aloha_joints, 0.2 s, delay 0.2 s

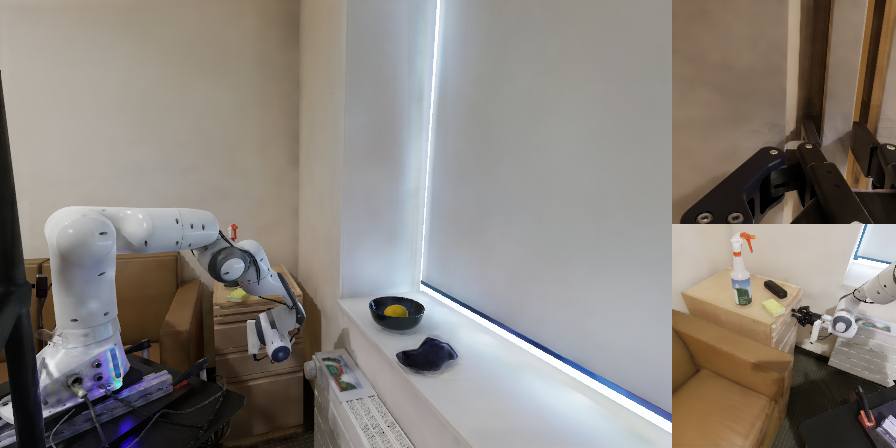R joints -20 93 15 -64 107 112 -76, 747 88 -77, 70 71 0, 0 0 100, 31. Camera -382 -806 542, 89 44 -14, 45 -89 2
[-0.349, 1.625, 0.269, -1.122, 1.875, 1.962, -1.331, 0.35]

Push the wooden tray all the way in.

[-0.342, 1.631, 0.265, -1.108, 1.881, 1.959, -1.325, 0.27]
